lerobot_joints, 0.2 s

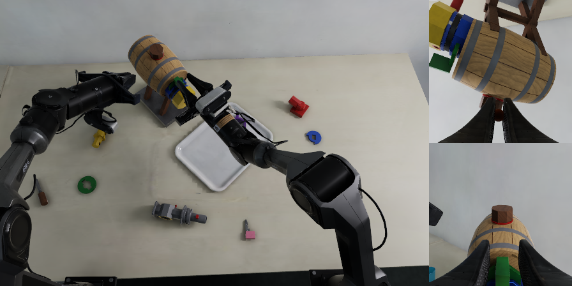R joints 35 128 -73 -6 -60 4, 480 56 229, 75 63 19, 64 -77 1, 28. L joints 1 101 -71 -71 31 -100, 480 194 244, 72 -47 -51, 50 86 -9, 9. Camera 2 -4 857, 44 -1 -90, -3 -100 0
{"right_j1.pos": 35.0, "right_j2.pos": 128.5, "right_j3.pos": -72.8, "right_j4.pos": -5.6, "right_j5.pos": -59.9, "right_j6.pos": 3.5, "right_grip.pos": 28, "left_j1.pos": 1.2, "left_j2.pos": 100.7, "left_j3.pos": -70.8, "left_j4.pos": -71.0, "left_j5.pos": 30.7, "left_j6.pos": -100.3, "left_grip.pos": 9}

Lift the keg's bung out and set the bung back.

{"right_j1.pos": 35.0, "right_j2.pos": 128.5, "right_j3.pos": -72.8, "right_j4.pos": -5.6, "right_j5.pos": -59.9, "right_j6.pos": 3.5, "right_grip.pos": 31, "left_j1.pos": 1.2, "left_j2.pos": 100.7, "left_j3.pos": -70.8, "left_j4.pos": -71.0, "left_j5.pos": 30.7, "left_j6.pos": -100.3, "left_grip.pos": 0}
